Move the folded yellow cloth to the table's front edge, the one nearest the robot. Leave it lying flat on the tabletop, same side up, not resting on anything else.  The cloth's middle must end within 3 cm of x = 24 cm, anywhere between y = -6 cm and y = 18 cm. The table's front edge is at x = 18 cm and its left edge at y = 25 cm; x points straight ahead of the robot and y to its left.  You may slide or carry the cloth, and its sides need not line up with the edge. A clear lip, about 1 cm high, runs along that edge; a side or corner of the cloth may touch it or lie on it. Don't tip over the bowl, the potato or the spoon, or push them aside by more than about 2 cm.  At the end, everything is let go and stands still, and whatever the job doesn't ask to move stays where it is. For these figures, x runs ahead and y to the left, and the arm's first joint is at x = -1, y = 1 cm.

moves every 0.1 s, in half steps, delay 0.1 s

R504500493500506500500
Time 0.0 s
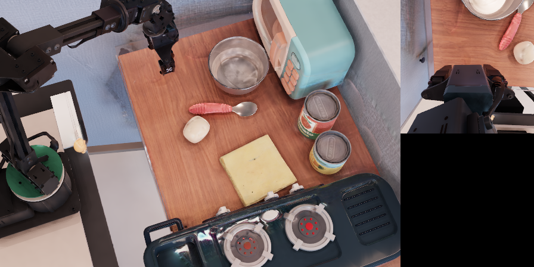C567 R485728386505600500459503591051

R502508484497510503500
R510508476497522506500
R514506469497532506500
R519508459497538506500
R522508454499538504500
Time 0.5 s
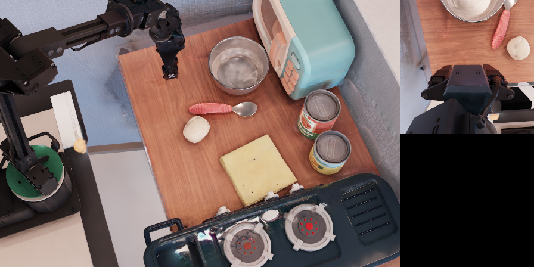C567 R489728382505600500475502597051

R526510449499538504500
R526512444497540506500
R527512442497540506500
R529514441499540507500
R532518438499540507500
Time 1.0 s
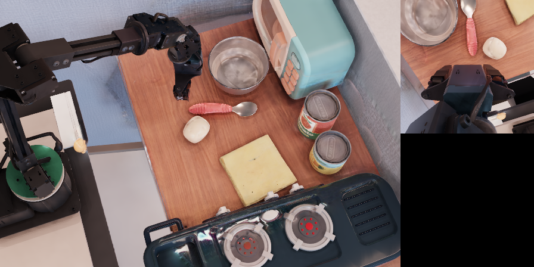C567 R497728371505600499509501600051

R530522437499540507500
R532522438499540507500
R530524439500542508500
R529530441500540508500
R532530444501540507500
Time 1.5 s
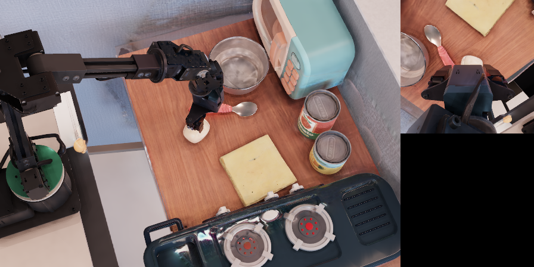C567 R506729357503600498542500591051

R529532449501542507500
R524534451501540507500
R512526469501524507500
R509526475503522506500
R509526477503526506500
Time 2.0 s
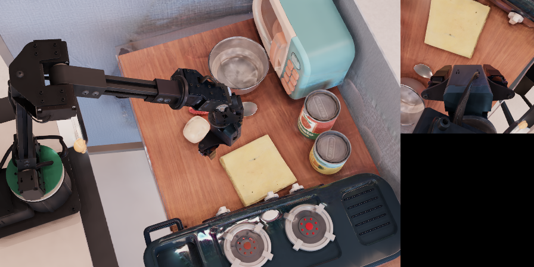C567 R513733346502600499567499574051

R509526477501524507500
R506524480501522507500
R504522484503522506500
R502522487503518506500
R500520489501516507500
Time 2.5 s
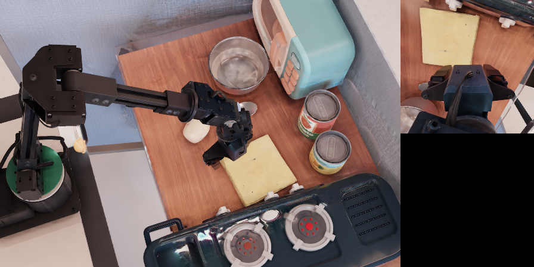C567 R516736342502600500580498560051

R497516494500510506500
R497518494500508506500
R499520493501510507500
R499522490501510507500
R497518494501506504500
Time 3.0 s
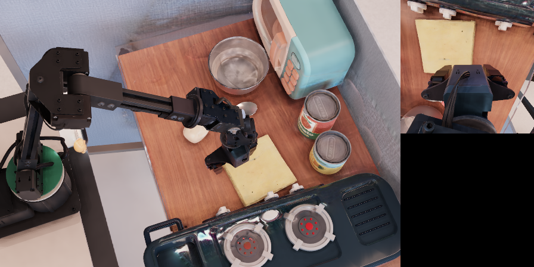C567 R518737340501600501585499552051

R494514500
R493512501
R492514500501500507500
R491514503501500507500
R491512503501500507500
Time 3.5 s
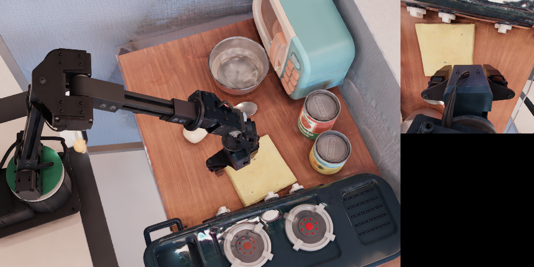C567 R518738339502600501586498551051

R493510501
R494506500
hold
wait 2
R499514501
R500522503
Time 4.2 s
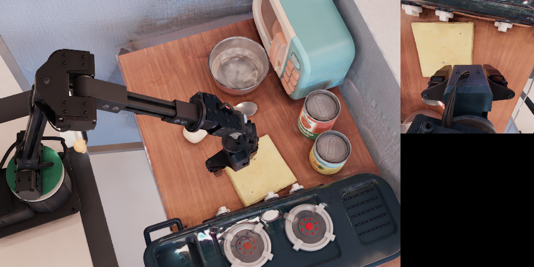C567 R518740339500600501587499550051

R499520504
R500518503
R499516504
R497518503
R497516503
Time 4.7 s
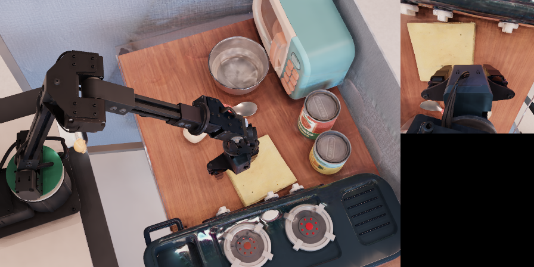C567 R519743339500600501587499550051

R496516504
R494518503
R494514503
R496508504500500500460
R497504503500500500460
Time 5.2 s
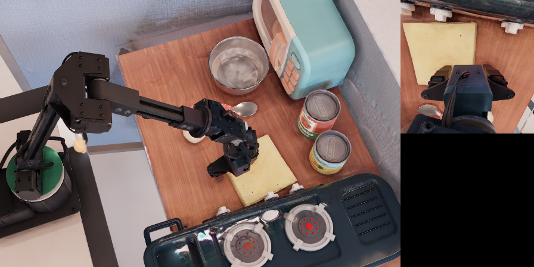C567 R519746339500600501587499550044

R496504504500498500463
R494504503499498501482
R494504503499498501492
R496504501500500500492
R497502500500500500492
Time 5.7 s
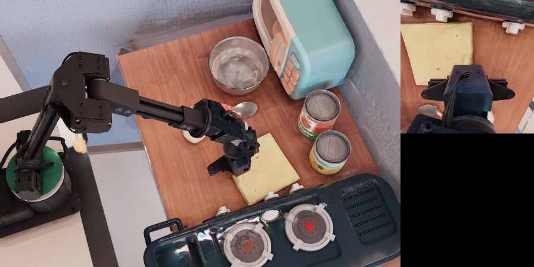C567 R519746339501600502587498550009

hold
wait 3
R483492500501504501492
R469482503501508501492
R446480502499512501492
R436480504499516499492
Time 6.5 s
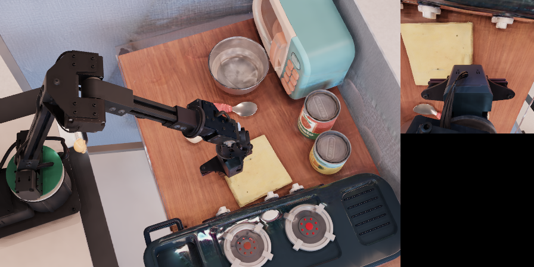C567 R514746339499600502589500545009

R429486502500514497492
R435488502501510496492
R458490502500506497492
R469490503500504497492
R469490503501506496492
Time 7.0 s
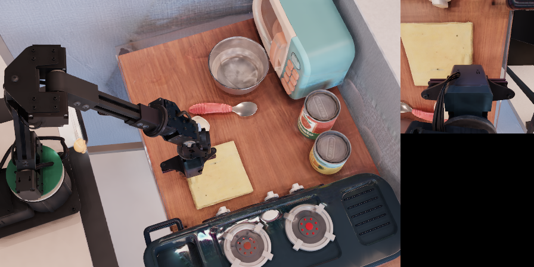C567 R498746339497600502594502534009

R467490501501506496492
R477490503
R484490504500502494492
R487492504
R490490504
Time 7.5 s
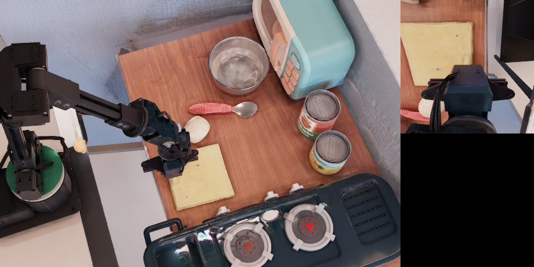C567 R490746338497600502596503529009

R491492503501500496492
R493492504
R494490503
R494492503501500496492
R501492504
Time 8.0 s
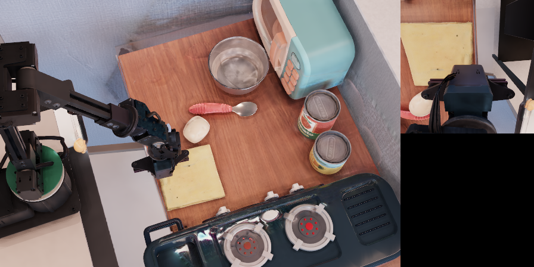C567 R486746338496600502596503528009

R507492504
R507492504
R507492504
R507492504
R507492504
R506494506
R504496504
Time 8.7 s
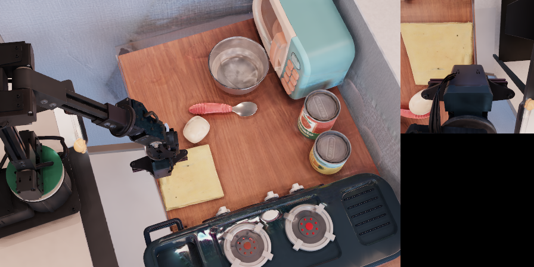C567 R486746338498600502596502528009

R503498503
hold
hold
R503498500499500499514
R501498499500500500512
R501500499500500500509
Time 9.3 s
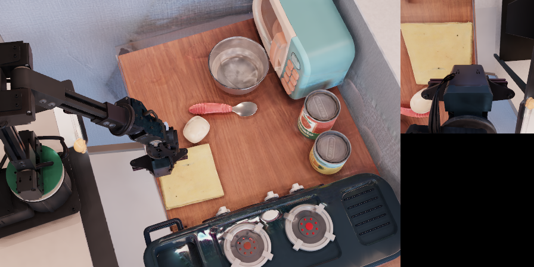C567 R486745338498600502596501528015

hold
hold
hold
R500484500500500500513
R500470500500500500513
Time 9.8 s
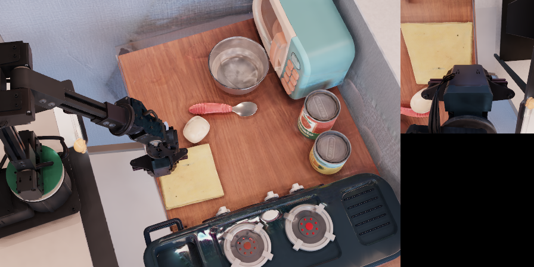C567 R486745339498600502596501528022

R497442506500500500525
R500420511500500497519
R501414527500498494511
R494418540
R490436544
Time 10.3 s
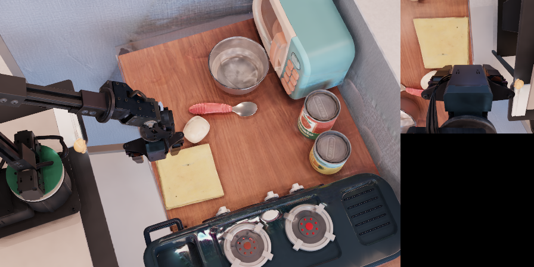C567 R484730342497600503596502526049

R491454542
R494476525
R499490510
hold
hold
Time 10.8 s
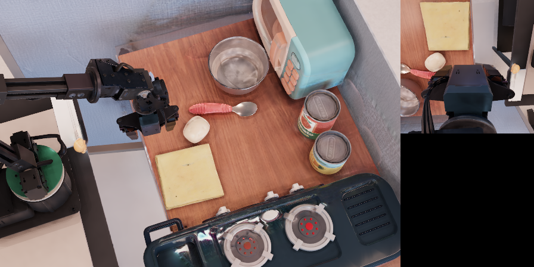C567 R482723348498600503596500528049

hold
hold
hold
hold
hold
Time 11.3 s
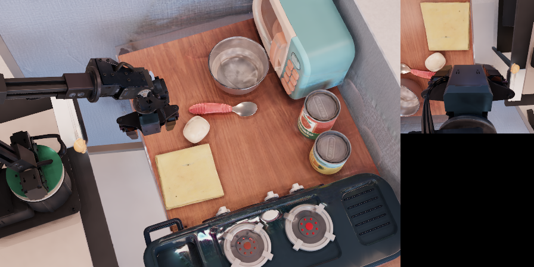C567 R483722348498600503596501528049

hold
hold
hold
hold
hold
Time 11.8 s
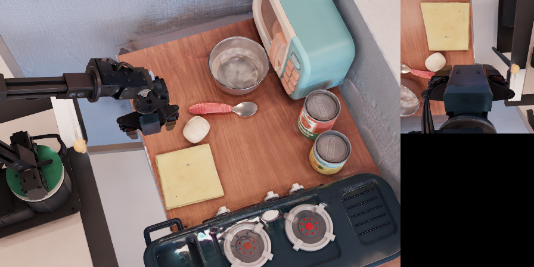C567 R483722348498600503596501528049

hold
hold
hold
hold
hold
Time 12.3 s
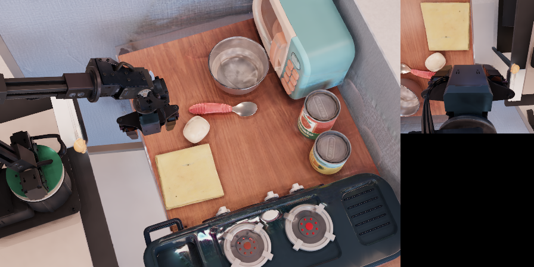C567 R483722348498600503596501528049

done
